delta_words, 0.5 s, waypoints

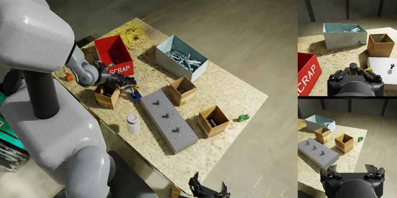R 224 798 256, 32 58 74, 92 -1 -39, 89. L -87 913 841, 71 55 43, 52 0 -85, 22. Camera 1045, 0 79 61, 100 0 0

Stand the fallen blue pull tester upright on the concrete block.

L right 2 up 65 tipaway 0 close 22
